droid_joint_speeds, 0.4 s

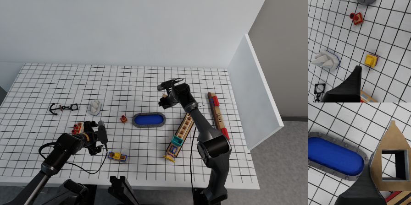R joints 23 108 -100 0 63 -2, 432 -106 174, 36 19 -91, 43 -90 -1, 61. L joints -24 54 -47 6 56 51, 223 218 188, 49 -17 -86, -86 -28 -43, 87. Camera -101 -35 988, 54 0 -84, 3 -100 2

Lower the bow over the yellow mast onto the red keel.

[-0.10, -0.05, 0.03, -0.26, 0.04, 0.65, 0.51, 0.00, 0.00, 0.00, 0.00, 0.00, 0.00, 0.14]
